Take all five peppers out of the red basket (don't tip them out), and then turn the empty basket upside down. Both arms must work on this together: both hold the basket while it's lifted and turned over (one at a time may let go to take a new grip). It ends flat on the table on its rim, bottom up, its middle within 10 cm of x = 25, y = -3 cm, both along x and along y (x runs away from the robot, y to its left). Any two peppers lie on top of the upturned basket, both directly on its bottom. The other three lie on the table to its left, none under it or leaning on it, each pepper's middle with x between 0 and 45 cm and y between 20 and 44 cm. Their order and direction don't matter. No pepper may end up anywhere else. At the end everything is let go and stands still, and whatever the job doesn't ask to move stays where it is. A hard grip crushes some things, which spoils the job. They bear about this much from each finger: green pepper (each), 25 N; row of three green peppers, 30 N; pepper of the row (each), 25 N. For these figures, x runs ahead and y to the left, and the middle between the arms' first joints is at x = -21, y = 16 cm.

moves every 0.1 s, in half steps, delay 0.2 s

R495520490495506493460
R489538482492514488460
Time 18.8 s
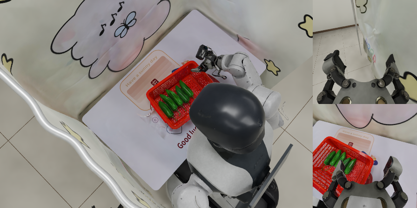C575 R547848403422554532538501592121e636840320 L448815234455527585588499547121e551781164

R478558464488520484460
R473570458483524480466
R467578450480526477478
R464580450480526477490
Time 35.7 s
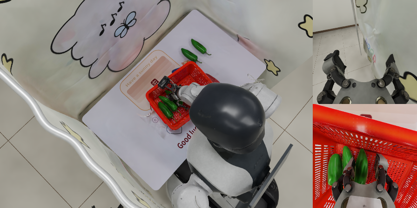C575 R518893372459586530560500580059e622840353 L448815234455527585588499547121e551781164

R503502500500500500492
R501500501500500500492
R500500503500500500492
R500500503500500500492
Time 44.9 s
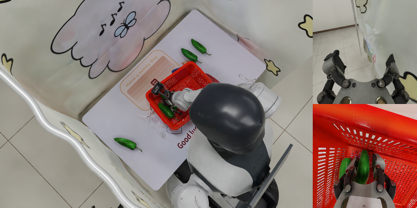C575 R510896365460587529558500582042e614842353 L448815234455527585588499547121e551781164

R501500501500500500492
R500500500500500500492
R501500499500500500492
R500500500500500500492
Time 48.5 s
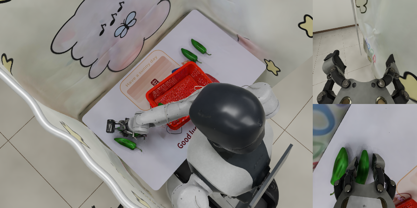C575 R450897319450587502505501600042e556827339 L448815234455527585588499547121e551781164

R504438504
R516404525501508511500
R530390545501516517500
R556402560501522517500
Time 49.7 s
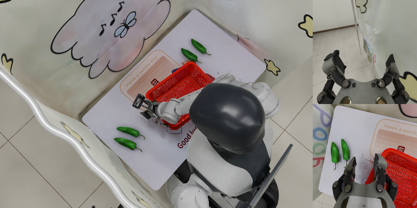C575 R485865342442577525545505589053e589837360 L448815234455527585588499547121e551781164

R626518539493534499500
R598544525490530494500e593524422
R567566506485526490500
R532570494485520490500
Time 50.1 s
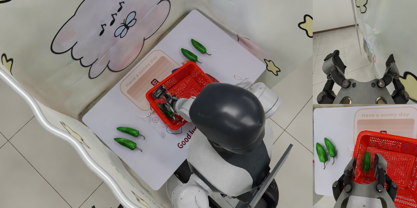C575 R508867351448578536564507577053e609842353 L448815234455527585588499547121e551781164

R508566488488514489500e500516428
R493556483490508491500e487516424
R490552481488508492500
R494530489493504496500
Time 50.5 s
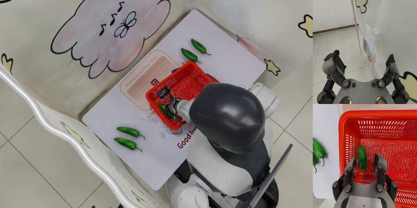C575 R513879351458584535573508568053e615845340 L448815234455527585588499547121e551781164

R497510497e496502480
Re499502486
hold
hold
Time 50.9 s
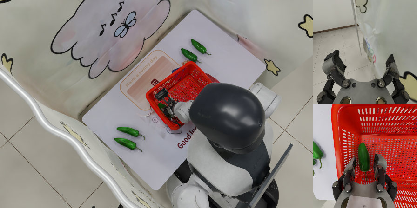C575 R512884349461586532574509566053e613847334 L448815234455527585588499547121e551781164

hold
R503514497
R505530494
R507540495e513500450
R505540497e508500437
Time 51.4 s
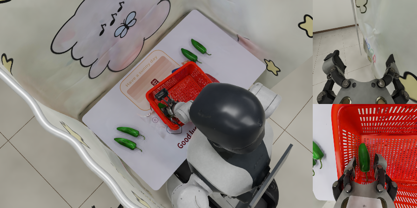C575 R512886349460586533574509566053e614847332 L448815234455527585588499547121e551781164

R511534499
R514526505
R515522513e510496461
R518526513e510494453
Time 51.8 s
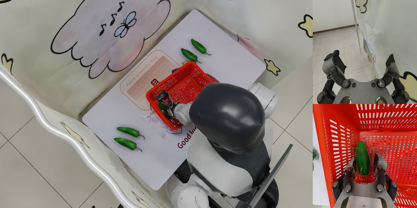C575 R513892348460586532574509566053e616847325 L448815234455527585588499547121e551781164

R513518501497502497495
R507508498499500499495
R500500500500498500492
R500500500500500500492e499498483
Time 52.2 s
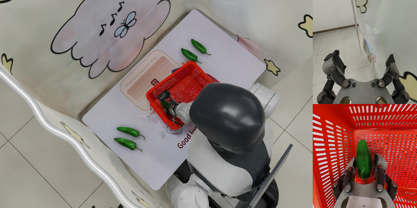C575 R515895351461586532574509566051e617846319 L448815234455527585588499547121e551781164

R500500500500500500492e496498483
R500500497497500500492
R500500500500500500492
R500500503500500500495
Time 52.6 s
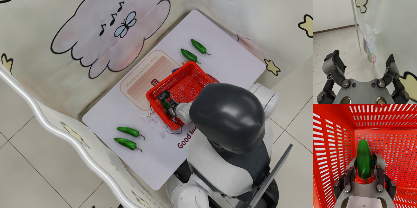C575 R515896350461586532574509566045e617846317 L448815234455527585588499547121e551781164

R500500503500500500506
hold
hold
hold
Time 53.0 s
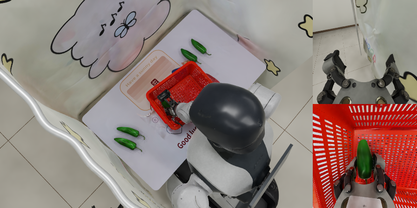C575 R515896351461586532574509567044e617846317 L448815234455527585588499547121e551781164

R500468500
R499436501501498501500
R486396509508494509500
R481376518514492515500e489500485
R460376512515486516500e468502479
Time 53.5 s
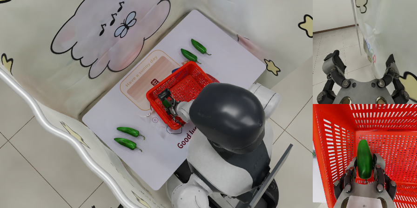C575 R516888351461586532574508567044e616846317 L448815234455527585588499547121e551781164

R443390501512482516500
R410422484512478511500
R386450471510476506500e399500490
R371480455504474501500e388492481
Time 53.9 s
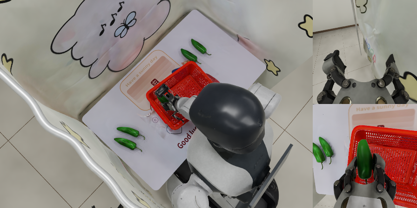C575 R508867352450579535565507576044e610846316 L448815234455527585588499547121e551781164

R371494450501478499500
R374516455501476496500
R376532459501474493500
R389558471501476487500
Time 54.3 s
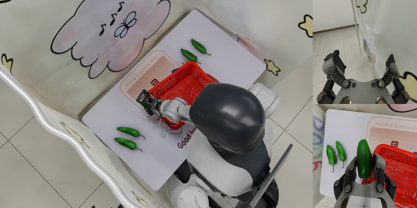C575 R484864344445578529551504586044e590845316 L448815234455527585588499547121e551781164

R398572476499478486500
R413582484498482485500e418464547
R421584486498482485500e418458550
R446574503502488489500
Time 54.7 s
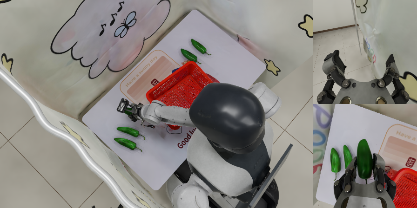C575 R465875338446582520537502593044e575840319 L448815234455527585588499547121e551781164

R469568502501492493500
R484556500
R494550500e487490521
R497526500500500500514e493496523
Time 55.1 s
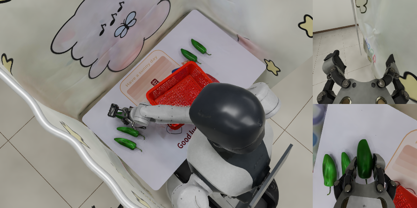C575 R453892336451586514528500596044e562834325 L448815234455527585588499547121e551781164

R499508510504500498514
R499498507503500500510
R497498503
hold
